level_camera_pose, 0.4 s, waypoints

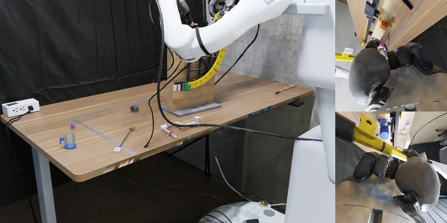R 220 82 1537, -14 91 -39, 99 14 -2, 18, tips -77 -150 221, -76 -177 223, -38 -138 130, -17 -140 127, 0 -149 119. L 94 110 1506, 34 94 5, -25 3 97, 10, tips -51 160 215, -52 180 217, -22 149 125, -2 151 121, 15 158 110. Camera 496, 0 32 95, 100 0 0
R555521634486591461599514498018t500500500i500500500m500500500r500500500l500500500 L523527627534594505475503597010t500500500i500500500m500500500r500500500l500500500

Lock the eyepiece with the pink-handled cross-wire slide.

R555521634487591461599514498000t500501500 L539509616528595485502515599000i500501500
